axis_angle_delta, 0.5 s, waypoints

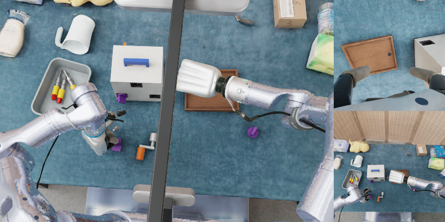R 404 -43 174, 17 1 -98, 11 99 3, 62, tips 1 90 125, -10 144 141, -17 88 82, -34 80 76, -54 84 76. L 325 177 78, 76 -35 -55, -42 39 -82, 21, tips -10 101 118, 7 120 146, 12 80 78, 30 77 73, 48 81 67. Camera 2 -10 1221, 30 3 -95, 9 -100 0

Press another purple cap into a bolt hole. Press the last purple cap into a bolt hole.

right position: -1.5 -4.8 -3.0; rotation: 0.03 0.53 -0.85 5.5; gripper: 4.9; thumb: 0.0 0.3 -0.3; index: 0.0 -0.5 0.0
left position: -1.0 0.1 0.3; rotation: -0.70 0.24 0.67 9.9; gripper: 3.0; index: 0.0 0.0 0.0
